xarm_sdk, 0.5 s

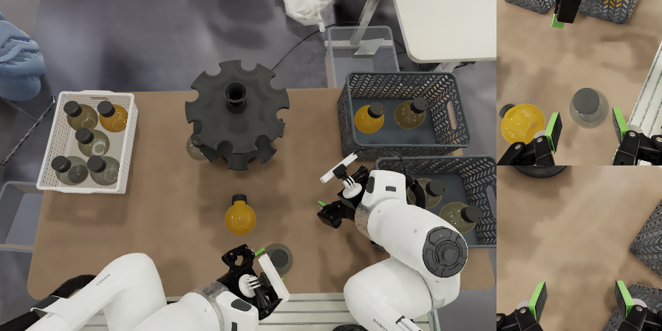R 473 -221 109, 46 18 -87, 60 -78 15, 85. L 304 -50 134, 38 -58 -72, -84 -53 -1, 64. Camera 292 -5 862, 32 0 -95, -1 -100 0
right.set_servo_cartesian([473.0, -220.5, 108.8, 169.9, -28.3, 42.4])
right.set_gripper_position(846)
left.set_servo_cartesian([304.4, -50.3, 134.1, -179.3, -44.1, -58.1])
left.set_gripper_position(644)

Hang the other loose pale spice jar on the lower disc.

left.set_servo_cartesian([318.7, -72.0, 105.2, -179.4, -44.1, -58.1])
left.set_gripper_position(643)
